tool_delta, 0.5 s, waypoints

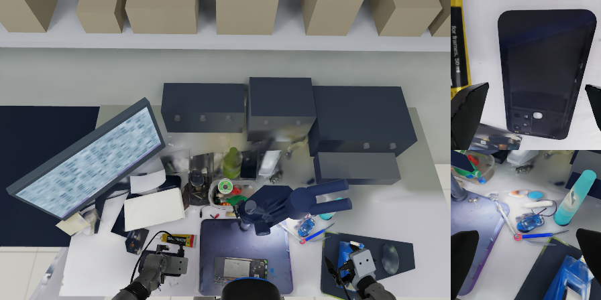R 336 896 105, -30 57 76, 93 1 37, 82. L -195 1095 95, 1 99 12, -9 12 -99, 81. Camera 1129, 1 90 43, 100 -1 0

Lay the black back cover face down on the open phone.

R500500500 L501505502498500501501
